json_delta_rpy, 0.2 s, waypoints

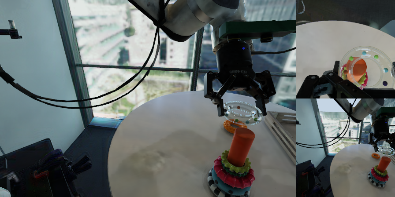R 551 -325 230, -44 -53 -72, -76 65 -2, 84. Camera 204 -434 436, 54 70 -47, 79 -62 -1

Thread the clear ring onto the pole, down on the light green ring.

{"arm": {"position": {"x": -0.2, "y": -10.0, "z": -6.0}, "rotation": {"roll": 1.6, "pitch": -0.1, "yaw": 1.4}, "grip": 0.49}}
